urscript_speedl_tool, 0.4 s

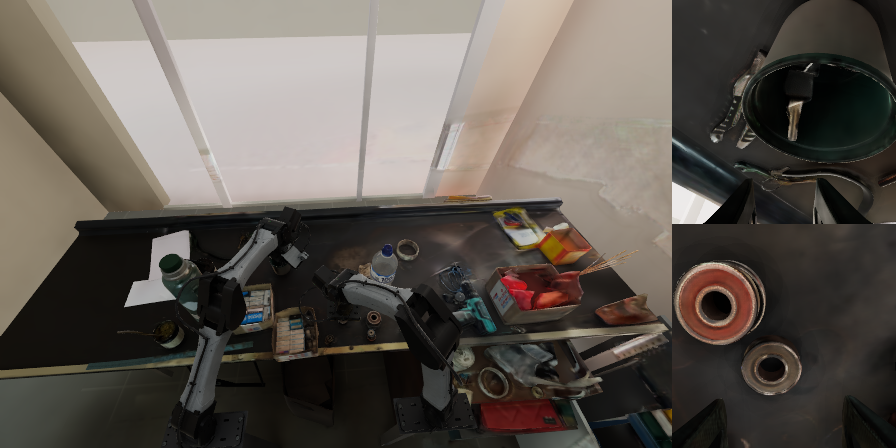R 24 852 370, 5 99 12, 100 -4 -5, 54. L -223 796 599, -28 87 41, -53 22 -82, 29. Camera 907, 0 74 68, 100 0 0

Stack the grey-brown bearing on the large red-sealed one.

speedl(in_tool([0.001, -0.001, 0.004, 0.01, 0.01, 0.00]), a=5) # right
rq_move(113) # right
speedl(in_tool([0.000, 0.000, 0.000, 0.00, 0.00, 0.00]), a=5) # left
rq_move(178) # left
